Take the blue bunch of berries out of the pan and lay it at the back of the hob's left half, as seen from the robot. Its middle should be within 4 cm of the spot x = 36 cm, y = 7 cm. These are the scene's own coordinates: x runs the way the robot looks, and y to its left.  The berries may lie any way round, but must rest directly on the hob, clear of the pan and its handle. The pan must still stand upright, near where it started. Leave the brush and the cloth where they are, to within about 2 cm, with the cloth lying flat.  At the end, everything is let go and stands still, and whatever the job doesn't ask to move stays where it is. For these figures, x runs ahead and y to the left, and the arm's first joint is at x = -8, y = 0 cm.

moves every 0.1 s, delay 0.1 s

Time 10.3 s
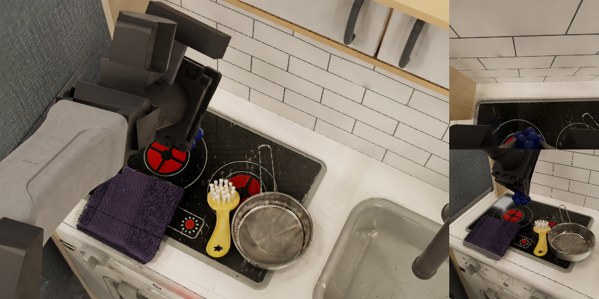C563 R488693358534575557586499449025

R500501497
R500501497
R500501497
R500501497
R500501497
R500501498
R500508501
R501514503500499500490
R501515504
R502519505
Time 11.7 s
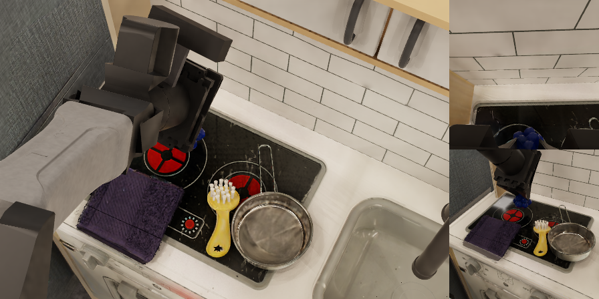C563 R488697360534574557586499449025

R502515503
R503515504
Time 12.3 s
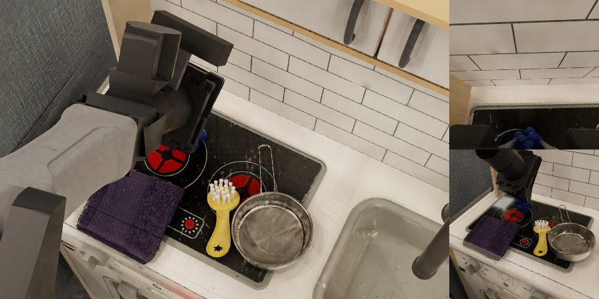C563 R489700362535574558586500449025

R501509500
R501510499
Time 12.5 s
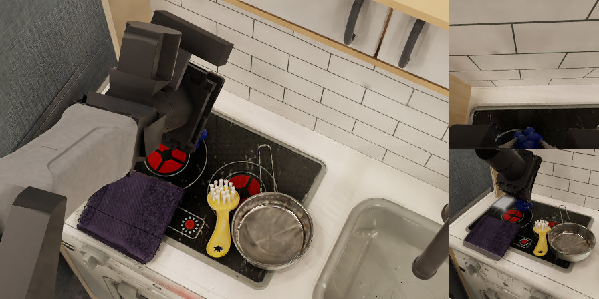C563 R489700362535573558586500449025

R501510499
R501509498
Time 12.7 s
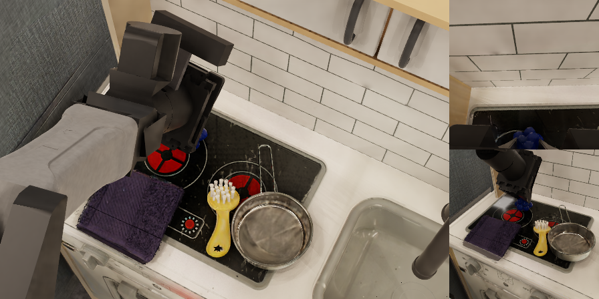C563 R489701362535574558586500449025

R501506498
R500502499
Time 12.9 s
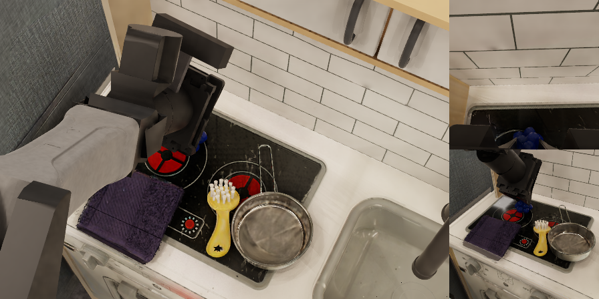C563 R489703361534575557586500449025

hold
hold
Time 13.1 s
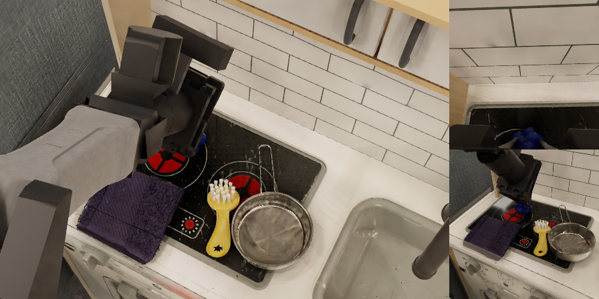C563 R489703362534574558586500449025

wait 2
R501500500500499500529
R501500500500499500529
R500500500500499500528
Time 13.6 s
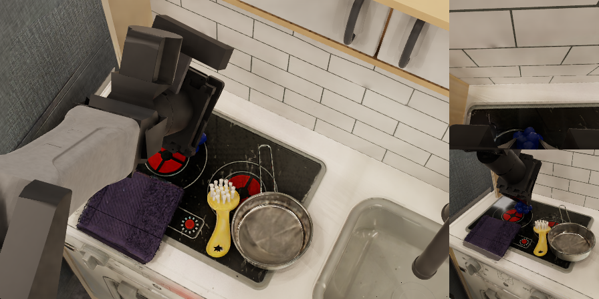C563 R489702362534574558586500450047

R500500500500500500507
hold
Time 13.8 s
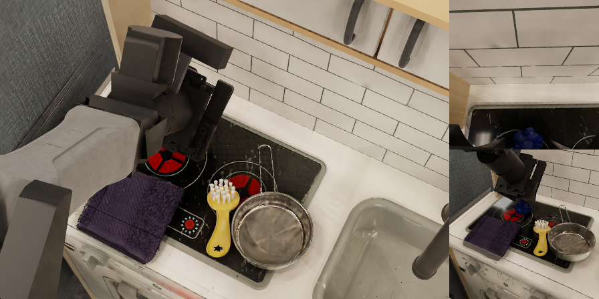C563 R489702362534574558587500450055

hold
hold
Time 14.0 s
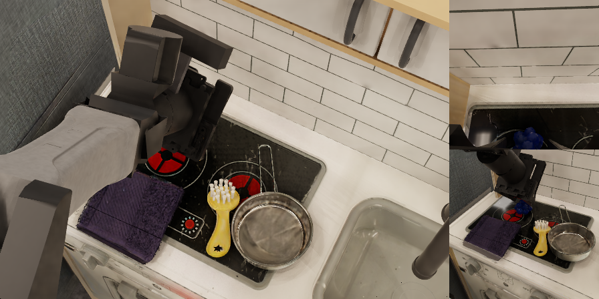C563 R489702362534574558587500450054

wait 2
R498490495
R496479490
R492462479
R489445469
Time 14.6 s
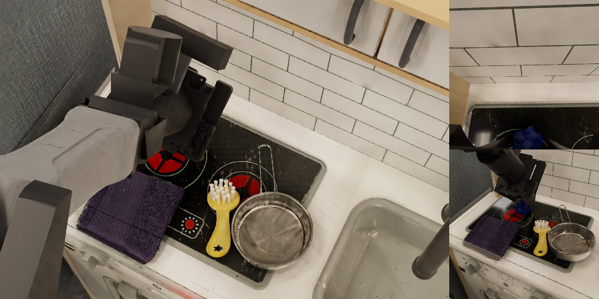C563 R488701360533575557587500450054

R487439463
R486444461
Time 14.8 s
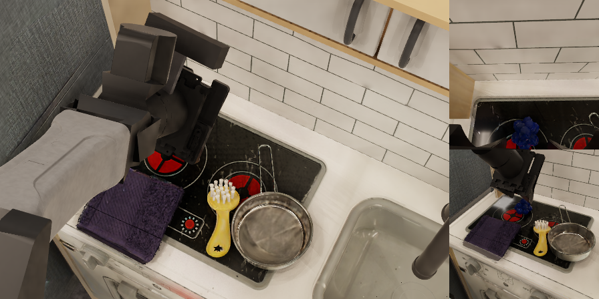C563 R487690357534572560587501450054

R488469467497500501520
R490491473494500502520
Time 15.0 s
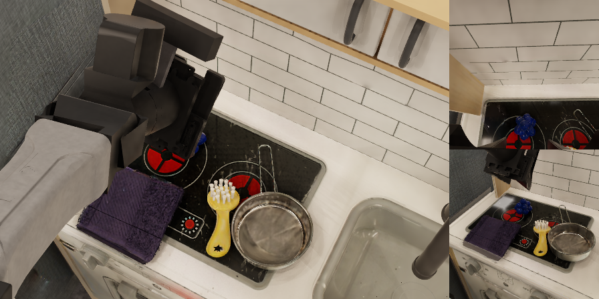C563 R486682354535570563587501450063

R493504480493500503510
R493505483493500502500
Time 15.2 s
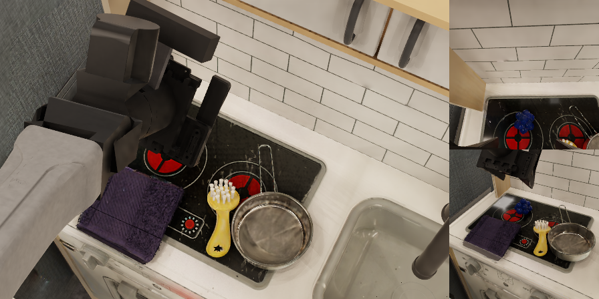C563 R486683352534572561587501450075

R495501488495500502500
R496498490497500501500
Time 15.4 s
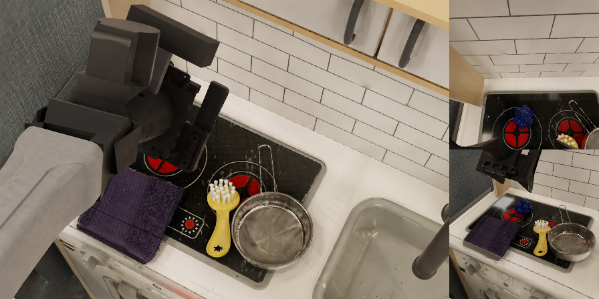C563 R485684350534573559587500450074

R496497493
R498495496
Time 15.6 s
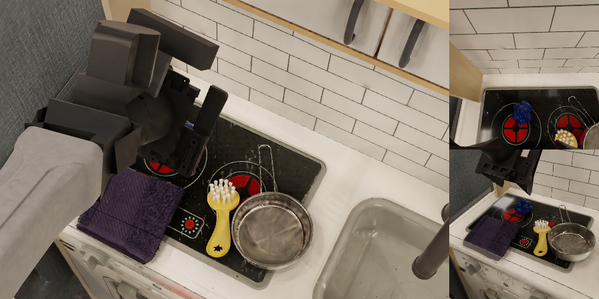C563 R485684349533575557587500450074

R498494498
R499495500
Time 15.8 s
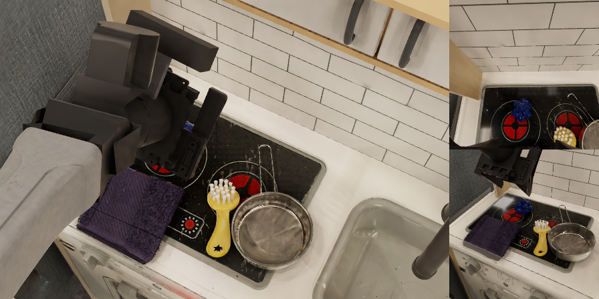C563 R485683348533575557587500450074

R499497501
hold
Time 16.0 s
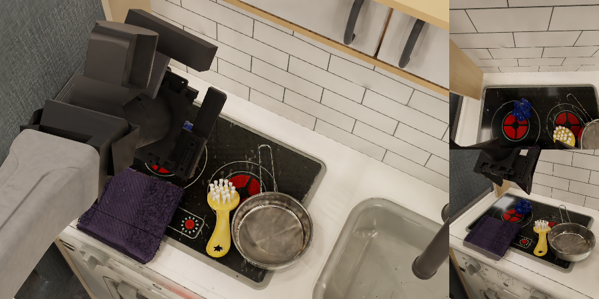C563 R485683348534574558587500450074

hold
hold
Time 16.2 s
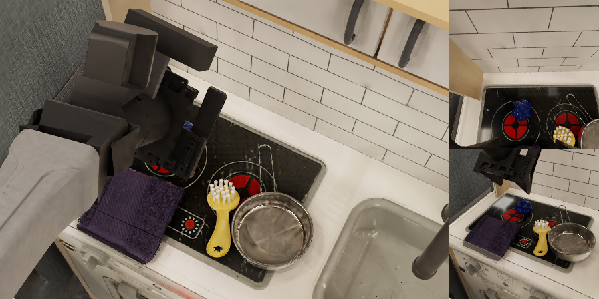C563 R485683348533574558587500450074

hold
hold
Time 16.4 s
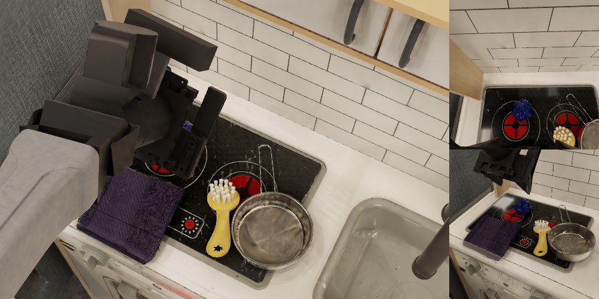C563 R484683348533574558587500450074

hold
hold
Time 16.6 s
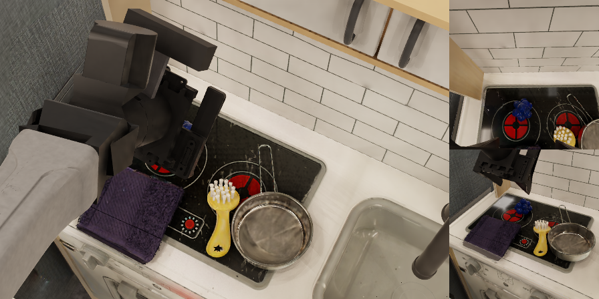C563 R484683348533574558587500450074

hold
hold
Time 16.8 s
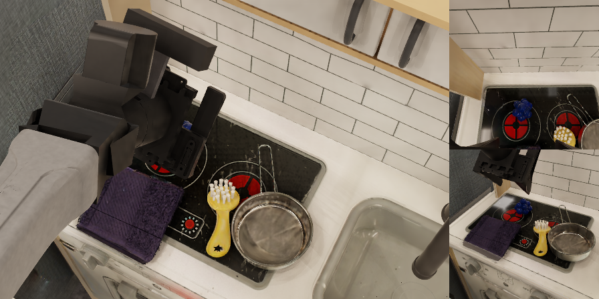C563 R484683348533574558587500450074

hold
hold
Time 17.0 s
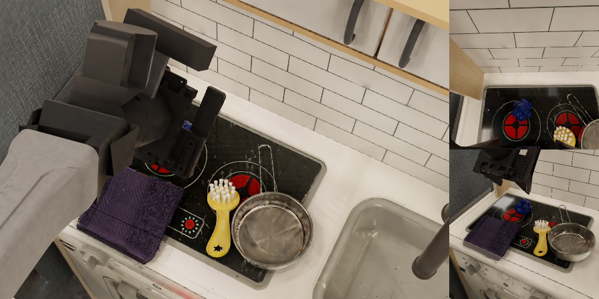C563 R484683348533574558587500450074

hold
hold
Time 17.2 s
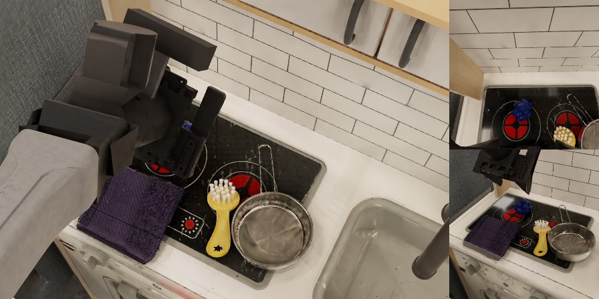C563 R484683348533574558587500450074

done
